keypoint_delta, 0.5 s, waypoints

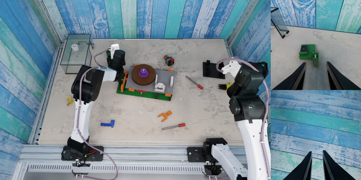R 457 559 412, 75 13 65, -1 -98 20, 18. L -143 887 753, -21 40 89, 98 0 22, 35. Camera 949, -1 87 49, 100 2 0

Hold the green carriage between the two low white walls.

R500500500500500500500500500 L498507513492496500501497500
